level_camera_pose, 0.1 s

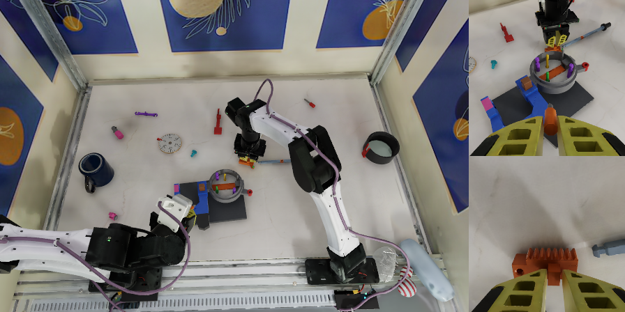R 38 946 547, -2 100 -1, 97 1 -26, 10. L -125 772 294, 43 48 77, 87 0 -49, 8. Camera 977, -1 86 51, 100 1 0
R510736387498600499597501474010 L469693323543548577587500451008

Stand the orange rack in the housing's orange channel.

R510736387498600499597501475000 L469693324543548577587500451000
